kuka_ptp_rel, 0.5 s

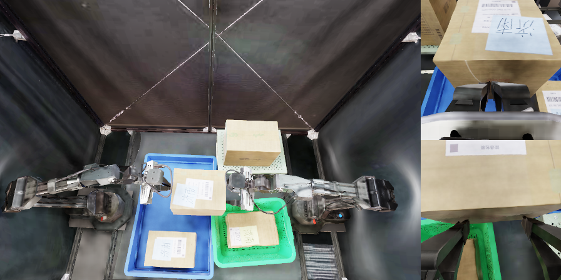R joints -6 -22 23 5 43 -6, 28 -71 279, 1 70 -71, 100 -3 -1, 64. L joints 14 -37 33 -14 47 18, 40 149 292, -2 -76 -65, -100 2 1, 0. Camera -166 8 1139, 44 -1 -90, 1 -100 2

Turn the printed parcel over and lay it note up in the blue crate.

R: PTP_REL {A1 5.22, A2 11.38, A3 -7.70, A4 -7.09, A5 -0.35, A6 8.85}
L: PTP_REL {A1 -6.86, A2 -11.04, A3 8.71, A4 8.69, A5 2.34, A6 -10.15}
